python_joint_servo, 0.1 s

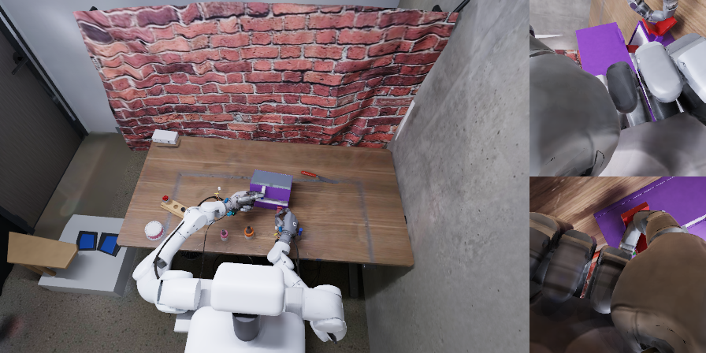R joints -63 -18 -39 -107 -14 -38 -42, 534 -82 45, 62 43 -66, -57 82 0, 0, tips -50 -161 227, -51 -164 227, -28 -144 134, -8 -148 132, 10 -153 129. L joints 44 42 25 -112 -62 38 4, 533 2 182, -9 -100 -1, 53 -4 -85, 95, tips -80 113 217, -84 227 215, -32 146 134, -10 144 129, 6 152 117. Camera -191 -40 1440, 56 3 -83, 8 -100 2
right.servo_j([-1.105, -0.311, -0.672, -1.870, -0.245, -0.656, -0.742])
right.gripper.move(0.000)
right.move_thumb(-0.050, -0.161, 0.227)
right.move_index(-0.051, -0.164, 0.227)
right.move_middle(-0.028, -0.144, 0.134)
right.move_ring(-0.008, -0.148, 0.132)
right.move_little(0.010, -0.153, 0.129)
left.servo_j([0.763, 0.727, 0.442, -1.957, -1.085, 0.670, 0.066])
left.gripper.move(0.095)
left.move_thumb(-0.080, 0.113, 0.217)
left.move_index(-0.084, 0.227, 0.215)
left.move_middle(-0.032, 0.146, 0.134)
left.move_ring(-0.010, 0.144, 0.129)
left.move_little(0.006, 0.152, 0.117)

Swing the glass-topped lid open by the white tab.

right.servo_j([-1.105, -0.313, -0.672, -1.881, -0.245, -0.668, -0.736])
left.servo_j([0.683, 0.699, 0.444, -1.952, -1.089, 0.720, 0.101])
